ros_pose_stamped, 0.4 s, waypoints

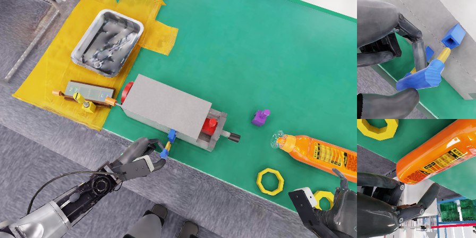R 378 -272 110, 55 28 -79, 82 -35 45, 98, tips 44 67 148, 60 164 151, 32 95 72, 10 104 72, -13 111 70. L 260 150 55, 31 -88 -36, -94 -33 0, 15, tips 38 -127 86, 43 -123 145, 18 -97 70, -3 -104 71, -18 -108 68. Camera 203 77 759, 25 12 -96, 45 -89 0
right_pose: {position: {x: 0.3775, y: -0.2724, z: 0.1100}, orientation: {x: 0.757, y: 0.566, z: 0.323, w: 0.057}}
right_gripper: {position: 0.0980}
right_thumb: {thumb_x: 0.0441, thumb_y: 0.0674, thumb_z: 0.1485}
right_index: {index_x: 0.0597, index_y: 0.1642, index_z: 0.1506}
right_middle: {middle_x: 0.0323, middle_y: 0.0953, middle_z: 0.0717}
right_ring: {ring_x: 0.0099, ring_y: 0.1040, ring_z: 0.0724}
right_little: {little_x: -0.0132, little_y: 0.1114, little_z: 0.0701}
left_pose: {position: {x: 0.2604, y: 0.1504, z: 0.0545}, orientation: {x: 0.673, y: -0.479, z: 0.460, w: 0.327}}
left_gripper: {position: 0.0153}
left_thumb: {thumb_x: 0.0384, thumb_y: -0.1270, thumb_z: 0.0863}
left_index: {index_x: 0.0434, index_y: -0.1230, index_z: 0.1447}
left_middle: {middle_x: 0.0181, middle_y: -0.0967, middle_z: 0.0696}
left_ring: {ring_x: -0.0026, ring_y: -0.1037, ring_z: 0.0708}
left_little: {little_x: -0.0185, little_y: -0.1077, little_z: 0.0677}

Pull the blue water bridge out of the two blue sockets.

left_pose: {position: {x: 0.2623, y: 0.1867, z: 0.0609}, orientation: {x: 0.726, y: -0.559, z: 0.344, w: 0.207}}
left_gripper: {position: 0.0090}
left_thumb: {thumb_x: 0.0385, thumb_y: -0.1271, thumb_z: 0.0867}
